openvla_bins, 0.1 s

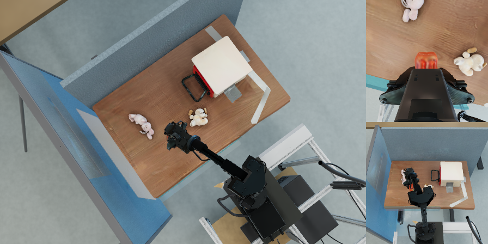R -17 54 1335, 2 17 99, 57 -81 13, 41. Camera 1416, -1 -15 -99

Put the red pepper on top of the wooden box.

133 120 124 128 127 127 0
